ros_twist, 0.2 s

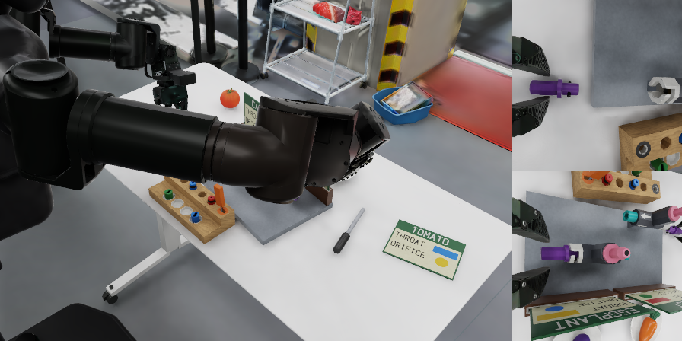R 503 -230 100, 6 53 -84, 99 -11 0, 36. L 472 198 18, -14 -34 -93, -99 13 10, 30. Camera -183 -805 890, 53 56 -64, 73 -69 1

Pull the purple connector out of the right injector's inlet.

right_twist: {linear: {x: 0.005, y: 0.032, z: -0.058}, angular: {x: 0.00, y: 0.00, z: 0.00}}
right_gripper: {position: 0.036}
left_twist: {linear: {x: 0.002, y: 0.002, z: 0.002}, angular: {x: 0.00, y: 0.00, z: 0.02}}
left_gripper: {position: 0.037}
